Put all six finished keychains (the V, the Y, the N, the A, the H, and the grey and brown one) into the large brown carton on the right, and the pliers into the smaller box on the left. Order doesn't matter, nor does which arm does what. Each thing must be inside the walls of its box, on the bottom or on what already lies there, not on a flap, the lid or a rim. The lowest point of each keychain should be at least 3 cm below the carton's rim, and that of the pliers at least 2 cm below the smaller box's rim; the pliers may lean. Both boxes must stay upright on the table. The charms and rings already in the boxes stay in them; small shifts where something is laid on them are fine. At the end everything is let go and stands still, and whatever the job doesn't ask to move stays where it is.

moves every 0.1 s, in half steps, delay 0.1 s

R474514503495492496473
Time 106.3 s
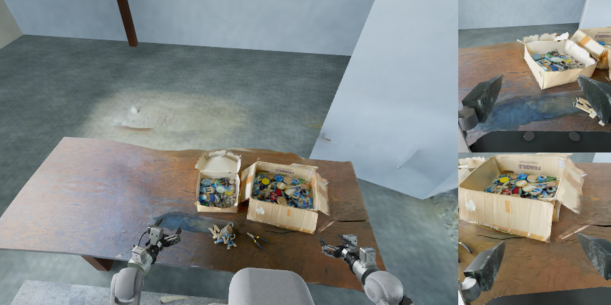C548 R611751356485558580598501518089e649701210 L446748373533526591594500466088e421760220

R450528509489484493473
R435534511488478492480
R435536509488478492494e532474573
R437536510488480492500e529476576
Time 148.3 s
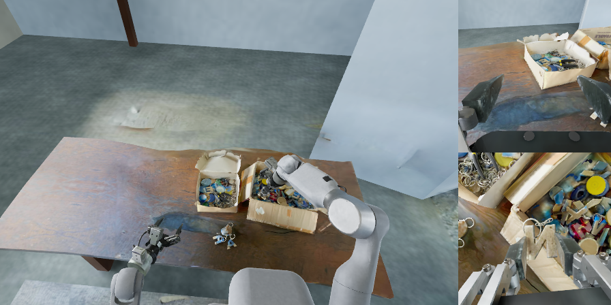C548 R551759414479596521574501568037e590646321 L446748373533526591594500466088e421760220

R572510534
R566516532
R561532529498500499490
R553544527
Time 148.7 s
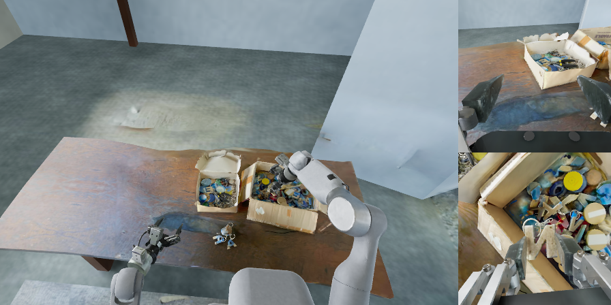C548 R562760420480596521573500569037e591649323 L446748373533526591594500466088e421760220

R536560518498498499490
R523570508
R512576503498498499490
R508578500
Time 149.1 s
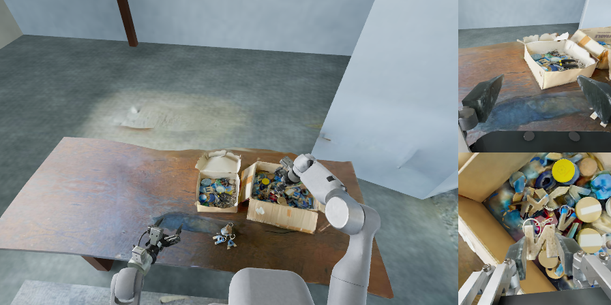C548 R569773424480596520572500570037e592658328 L446748373533526591594500466088e421760220

R506570500
R503562497
R501536498500498500516
R499514498500498500516
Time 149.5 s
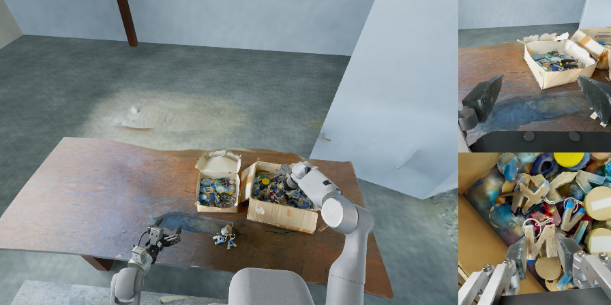C548 R570784423481596520571500570038e593664331 L446748373533526591594500466088e421760220

R499502502500500500514
R500502500500500500505
hold
R498504499
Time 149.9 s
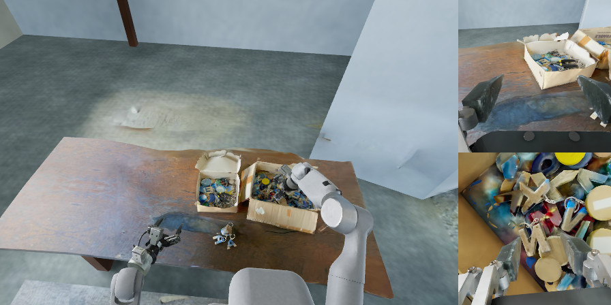C548 R570784424481596520571500570052e593665331 L446748373533526591594500466088e421760220

hold
R496466493500490500500
R493430488500478500500
R487406480502474501500
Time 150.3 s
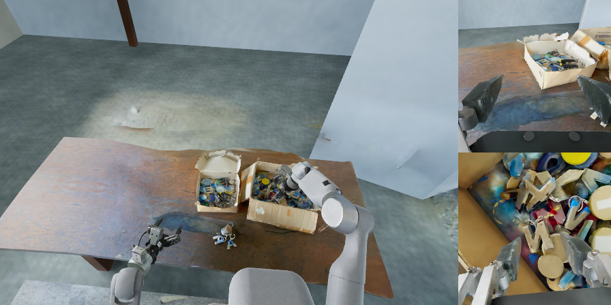C548 R569781422480596518567501574052e593662330 L446748373533526591594500466088e421760220

R481406464502474499500
R475414448501472498500
R472418443500472500500
R472422443500474500500
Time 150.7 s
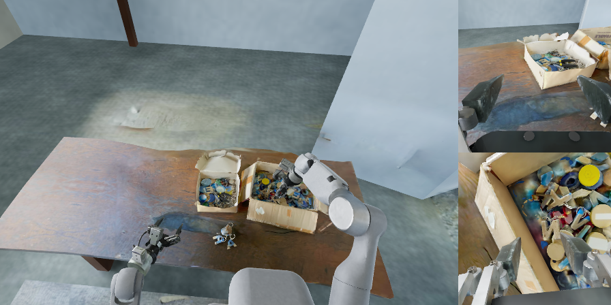C548 R565763414477596514551500586052e593650323 L446748373533526591594500466088e421760220

R474424443500476500500e521450452
R484454469500486500500e521474470
R488482491
R497502495
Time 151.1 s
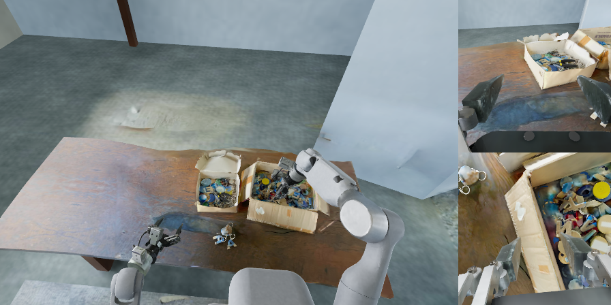C548 R561751406475596511540499592052e595642316 L446748373533526591594500466088e421760220

hold
hold
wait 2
R491510495501496498500e499504504
R464536482497486497500e495518517
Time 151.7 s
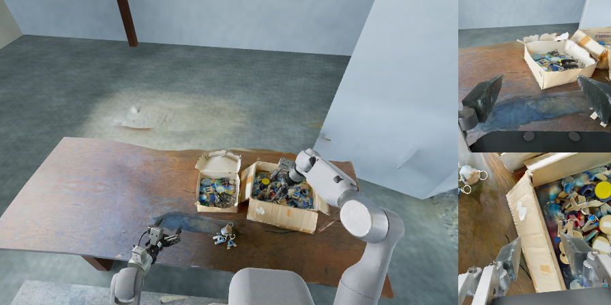C548 R561751405476596511539499592052e595642316 L446748373533526591594500466088e421760220

R424572459491472494500e491538535
R386602438488458492500e484560552
R353612423486450496500e477576560
R337610412488446499500e475588562
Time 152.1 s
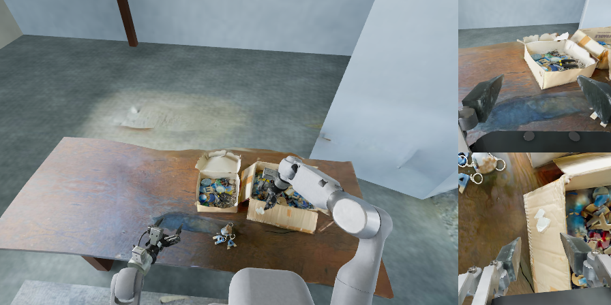C548 R546766398480598502518501598052e593650322 L446748373533526591594500466088e421760220

R331600406493444502500e474594557
R327582405495448509500e476596551
R337562414499454512500e478594542
R356540426501462513500e479582532
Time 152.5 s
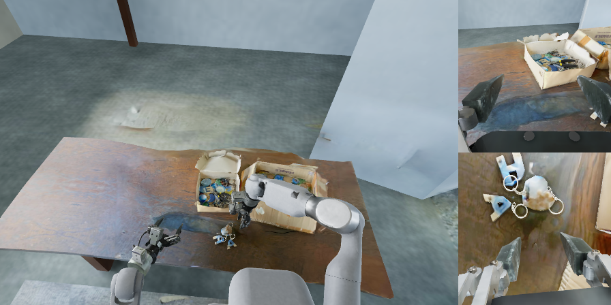C548 R515783382481598493480503598052e589667333 L446748373533526591594500466088e421760220

R388524440501472513500e484564522
R429512462501484511500e491540512
R470506481498494506500e496518505
R491502494
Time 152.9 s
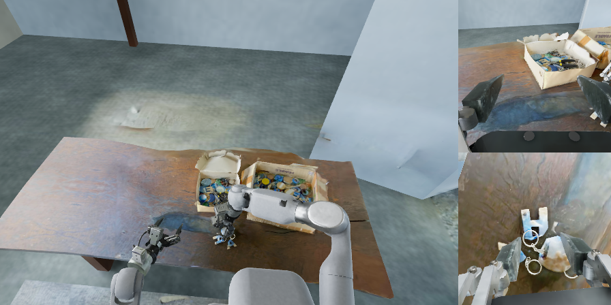C548 R497788373476597491464500593052e586678337 L446748373533526591594500466088e421760220

R497502497
R497504497
R497504497
R497504497
R497502497
R497502497
R497502497
R499502498
R499502498
R499502498
R499502498
R499502498
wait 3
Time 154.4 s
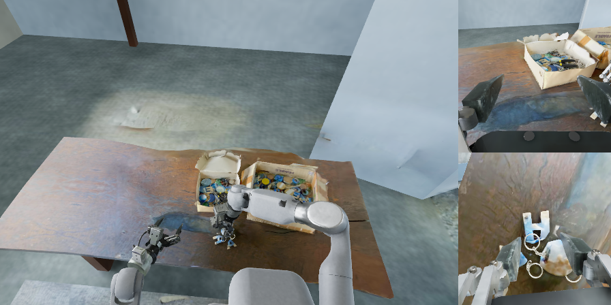C548 R496788372476596490463500593052e585679337 L446748373533526591594500466088e421760220

hold
R489520493
R478538488
R479542484
R487534488
R497524497
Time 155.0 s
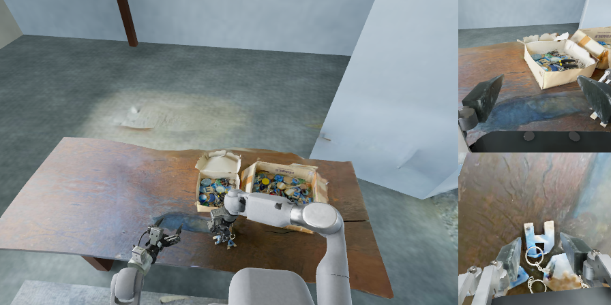C548 R492795370475596490463500593052e583682338 L446748373533526591594500466088e421760220

R500516500
R501508502502500499460
R502504501502500499460e506512502
R504504495499500498460e506512502
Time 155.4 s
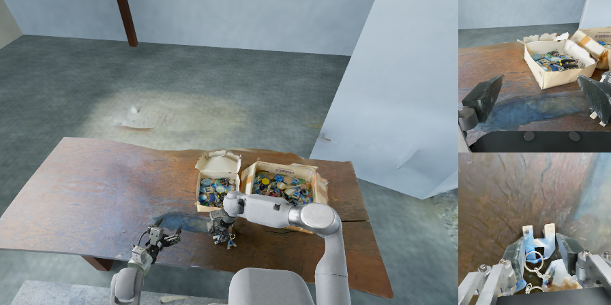C548 R492796371476597492463499593037e582684338 L446748373533526591594500466088e421760220

R502504494498500501464
R503504497498500499464
R503504497500500500464
R502496499
